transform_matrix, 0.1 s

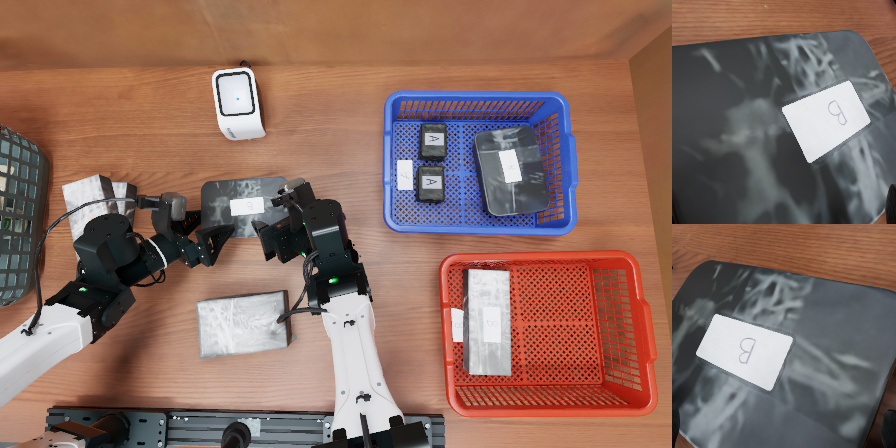R 403 -57 74, 48 68 -56, 49 -73 -47, 83. L 393 64 66, 55 -60 -58, -38 -80 47, 86. Camera 305 -196 699, 13 4 -99, 1 -100 -4
right matrix: 0.728 0.492 0.477 0.403 0.050 -0.732 0.679 -0.057 0.684 -0.471 -0.558 0.074; gripper: 0.083
left matrix: 0.745 -0.377 0.551 0.393 0.041 -0.798 -0.601 0.064 0.666 0.470 -0.579 0.066; gripper: 0.086

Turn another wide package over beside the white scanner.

right matrix: 0.887 0.359 0.292 0.390 0.042 -0.692 0.721 -0.041 0.460 -0.627 -0.629 0.119; gripper: 0.082
left matrix: 0.893 -0.274 0.357 0.385 0.044 -0.736 -0.676 0.044 0.447 0.620 -0.645 0.119
